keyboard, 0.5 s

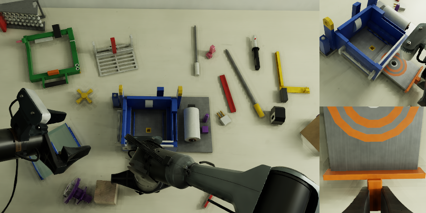R 2 817 161, 1 100 -1, 100 -1 0, 12. L -159 649 232, 68 62 39, 61 -18 -78, 98. Camera 849, 3 91 42, 100 -4 0

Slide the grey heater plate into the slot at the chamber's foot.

R> a1 x5
